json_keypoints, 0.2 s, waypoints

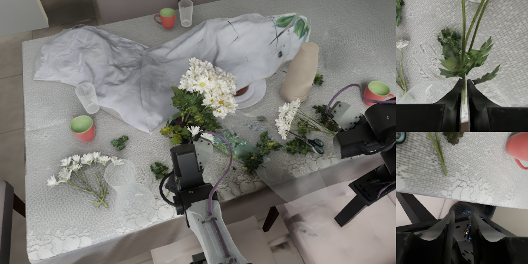R 113 -277 115, 53 -45 -71, 19 -76 62, 21. L 271 269 87, 72 -18 -67, -57 -71 -42, 5. Camera -120 410 867, 52 -28 -81, -48 -88 0
{"right": {"points": [49.0, -222.5, 200.8, 109.4, -261.1, 102.3, 117.1, -292.7, 128.2]}, "left": {"points": [185.0, 289.8, 167.5, 264.2, 259.7, 81.5, 278.7, 277.7, 92.3]}}

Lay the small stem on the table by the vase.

{"right": {"points": [48.9, -222.9, 200.8, 109.2, -261.0, 102.1, 117.1, -293.4, 128.5]}, "left": {"points": [180.3, 290.4, 169.1, 244.4, 269.8, 69.2, 260.5, 281.4, 79.6]}}
